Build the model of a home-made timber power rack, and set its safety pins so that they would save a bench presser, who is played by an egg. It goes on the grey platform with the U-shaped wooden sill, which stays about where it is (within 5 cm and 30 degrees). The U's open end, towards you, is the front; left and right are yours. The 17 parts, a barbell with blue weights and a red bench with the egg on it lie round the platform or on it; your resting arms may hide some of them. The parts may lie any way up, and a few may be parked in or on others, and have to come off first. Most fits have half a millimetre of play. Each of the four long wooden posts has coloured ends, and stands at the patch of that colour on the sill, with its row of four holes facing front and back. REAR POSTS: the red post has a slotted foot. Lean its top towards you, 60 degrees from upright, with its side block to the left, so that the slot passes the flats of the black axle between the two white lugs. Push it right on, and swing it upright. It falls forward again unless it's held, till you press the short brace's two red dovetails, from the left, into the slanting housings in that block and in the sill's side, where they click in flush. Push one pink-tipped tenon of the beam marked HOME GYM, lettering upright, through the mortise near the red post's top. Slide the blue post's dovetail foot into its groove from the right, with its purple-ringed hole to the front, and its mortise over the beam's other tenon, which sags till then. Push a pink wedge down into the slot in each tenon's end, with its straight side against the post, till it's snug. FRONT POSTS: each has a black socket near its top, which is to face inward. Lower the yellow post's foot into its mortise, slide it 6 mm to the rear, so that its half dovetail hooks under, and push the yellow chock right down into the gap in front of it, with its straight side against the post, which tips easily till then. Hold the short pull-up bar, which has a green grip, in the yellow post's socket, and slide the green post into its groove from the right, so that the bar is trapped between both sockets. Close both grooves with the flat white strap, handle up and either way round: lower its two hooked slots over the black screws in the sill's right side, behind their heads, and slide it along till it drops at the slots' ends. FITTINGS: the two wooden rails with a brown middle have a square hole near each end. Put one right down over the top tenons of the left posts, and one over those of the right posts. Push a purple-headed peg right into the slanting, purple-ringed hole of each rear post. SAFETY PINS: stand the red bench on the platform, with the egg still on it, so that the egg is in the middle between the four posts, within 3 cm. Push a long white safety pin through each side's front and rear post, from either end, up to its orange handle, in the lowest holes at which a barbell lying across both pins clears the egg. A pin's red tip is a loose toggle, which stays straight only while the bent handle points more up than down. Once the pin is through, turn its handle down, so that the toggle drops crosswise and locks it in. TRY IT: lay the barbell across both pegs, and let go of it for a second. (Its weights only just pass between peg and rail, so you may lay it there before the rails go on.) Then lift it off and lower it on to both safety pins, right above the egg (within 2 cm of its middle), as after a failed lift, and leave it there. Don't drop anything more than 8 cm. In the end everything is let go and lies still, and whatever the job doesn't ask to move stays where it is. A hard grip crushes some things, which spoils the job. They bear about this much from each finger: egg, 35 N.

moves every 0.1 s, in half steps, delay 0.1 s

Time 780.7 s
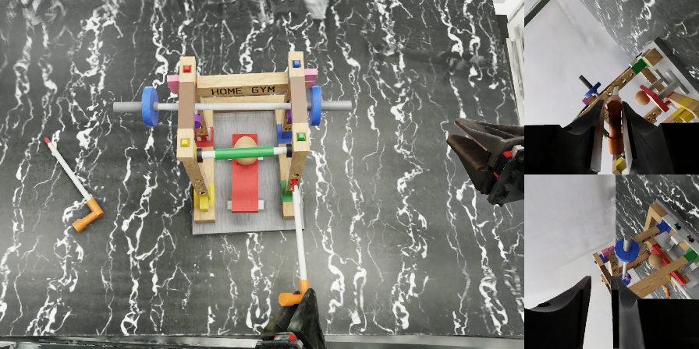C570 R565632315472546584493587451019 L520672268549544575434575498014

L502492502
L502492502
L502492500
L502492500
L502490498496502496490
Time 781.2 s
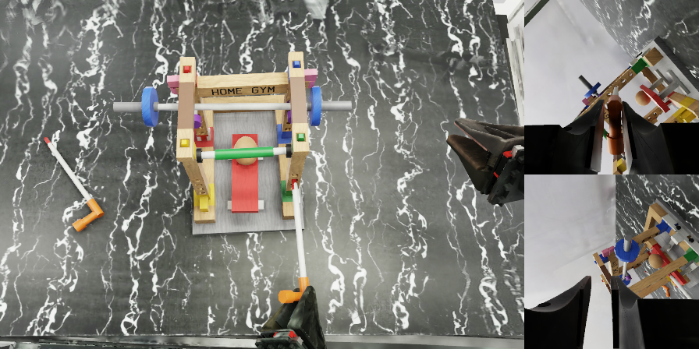C570 R565632315472546584493587451019 L519672268549544575434575499014

L504490498496502496490
L504490498496502496490
L502490498
L502492498
L500496498
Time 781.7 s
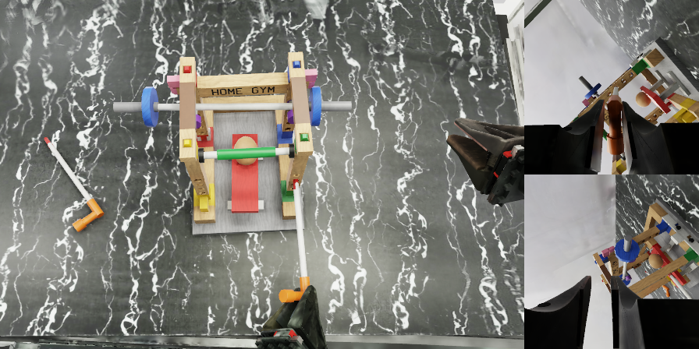C570 R565632315472546584493587451019 L520671268550545574435576498014

hold
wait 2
L498500506
L497498510
L497498514
L495498518
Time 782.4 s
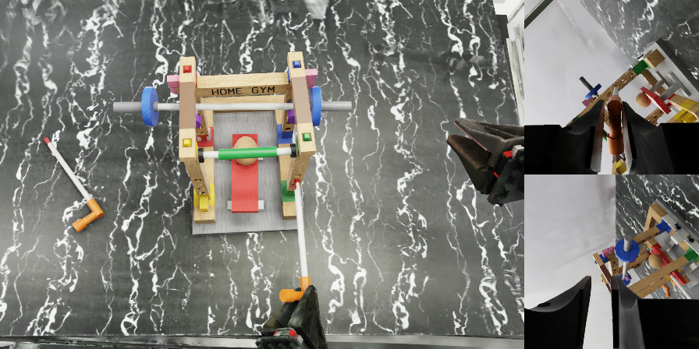C570 R565632315472546584493587451019 L519671269550545574435576497014

L495500518
L497500516
L501500512
L500500508
L500500506
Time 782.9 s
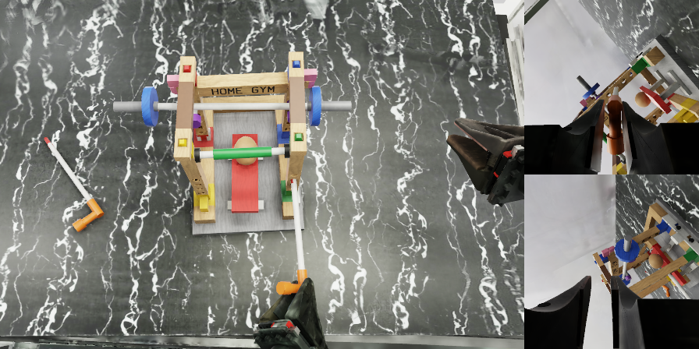C570 R565632315472546584493587451019 L519671271550546574435576497014

L500500504
L500500504
hold
hold
hold
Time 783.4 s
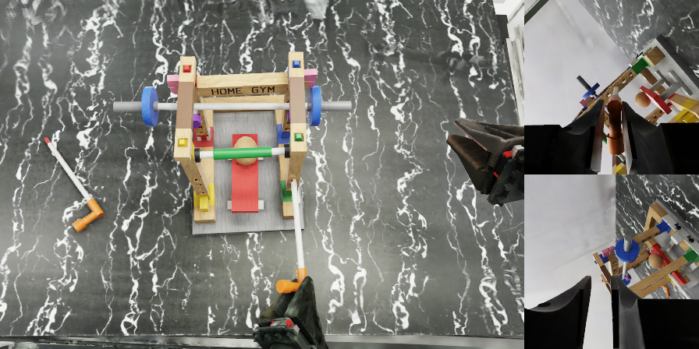C570 R565632315472546584493587451019 L519671271550545574435576498014

hold
hold
L500498508
L499498516
L499498524
L499498528
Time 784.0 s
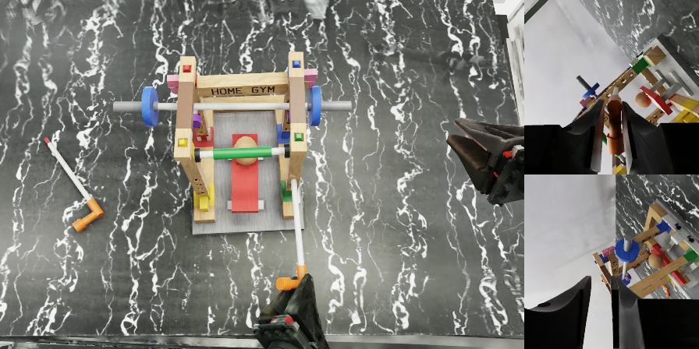C570 R565632315472546584493587451019 L519671274550545574435576498014

L500496532
L498498536
L500498536
L500498536
L500498536
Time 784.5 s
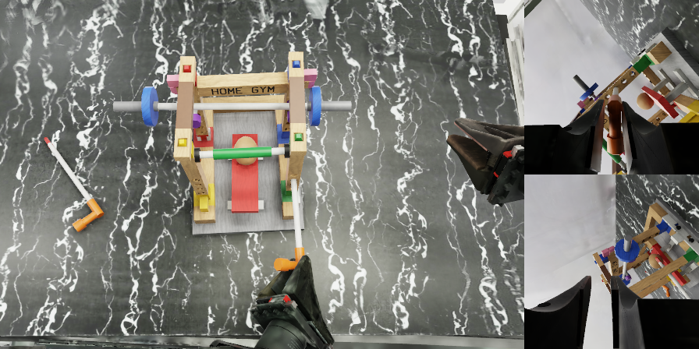C570 R565632315472546584493587451019 L518671280549545574435576498014

L502498536
L501498524
L503498522
L503500518
L503500520
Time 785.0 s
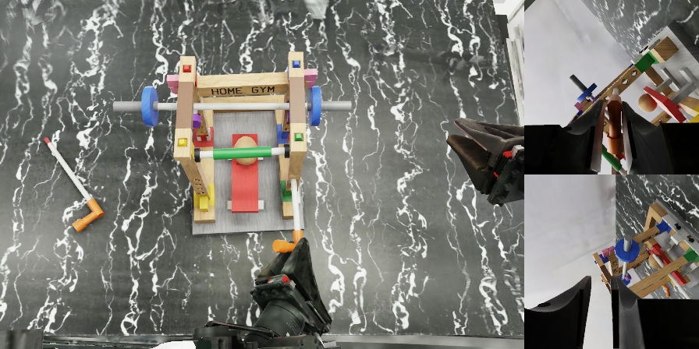C570 R565632315472546584493587451019 L518671286549545575434575498014

L503500514
L503500514
L503500514
L503500516
L503500518
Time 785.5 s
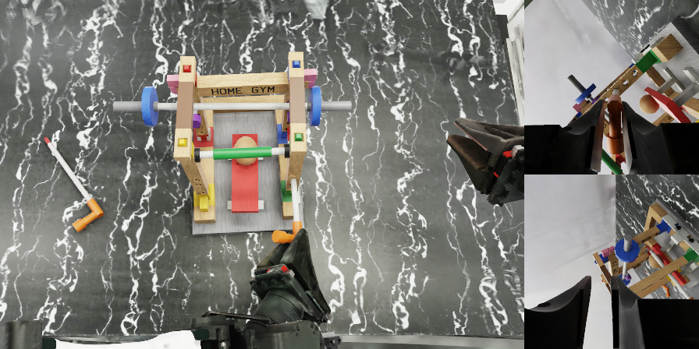C570 R565632315472546584493587451019 L517671289549545574434575498014

L505500512
L504500506
L504500502
L504500500
L504500500
L504500500
L504500500
L504500500
hold
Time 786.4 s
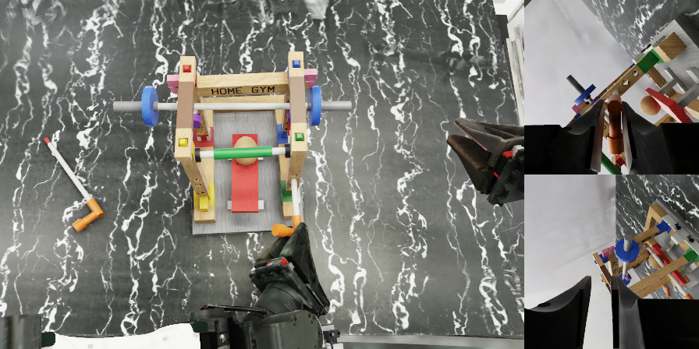C570 R565632315472546584493587451019 L517671291550545574435576498014

hold
hold
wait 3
L502500506
L503500512502498500490
L503500512
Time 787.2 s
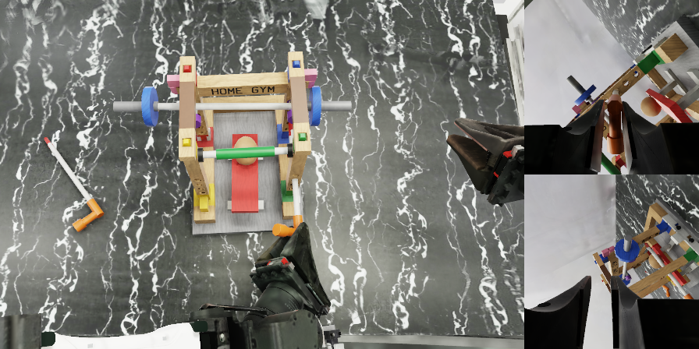C570 R565632315472546584493587451019 L518670291550545574435576497014

L503500514
L503500514
L503500516
L503500516
L503500516
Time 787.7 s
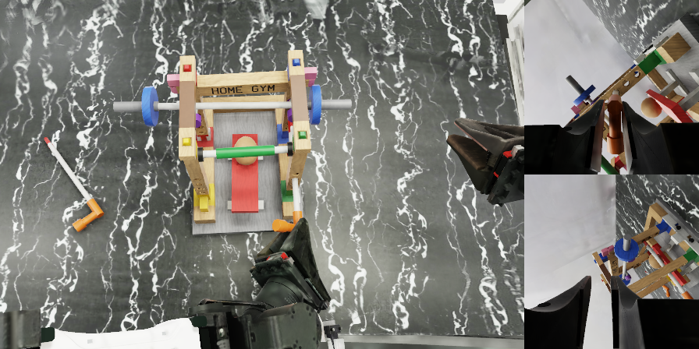C570 R565632315472546584493587451019 L518670293550545574436576497014

L503500516
L503500514
L503500512
L503500510
L501500510504496502490
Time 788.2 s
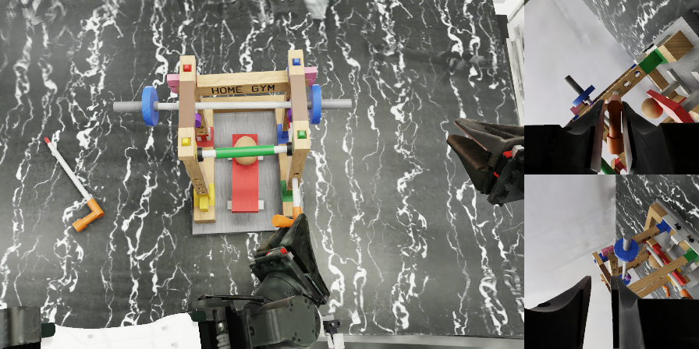C570 R565632315472546584493587451019 L518670294550545574435576497014

L501500510
L501500510
L500498508
L500500508
L500498506
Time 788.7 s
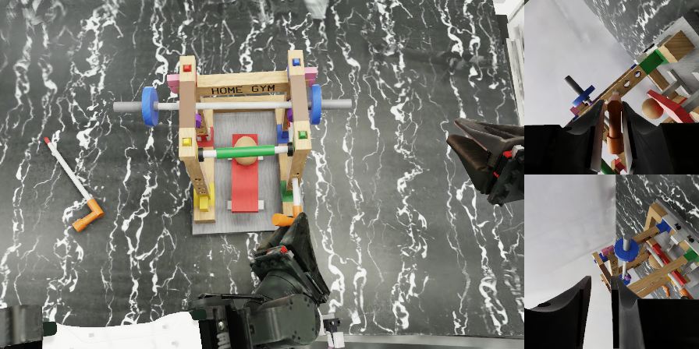C570 R565632315472546584493587451019 L518671295550545574435576498014

L500498506
L500496504
L500496502
L500496502
hold
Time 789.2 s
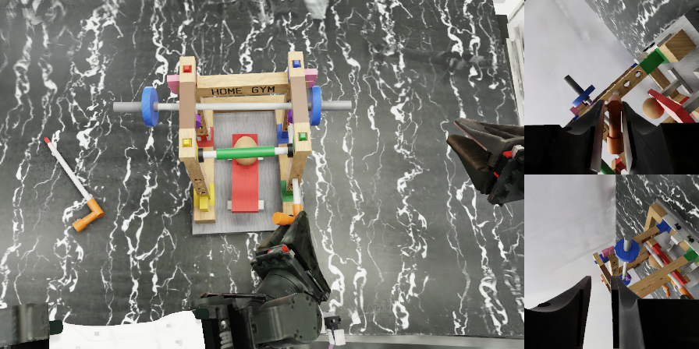C570 R565632315472546584493587451019 L518671295549544575435576498014

hold
hold
hold
hold
hold
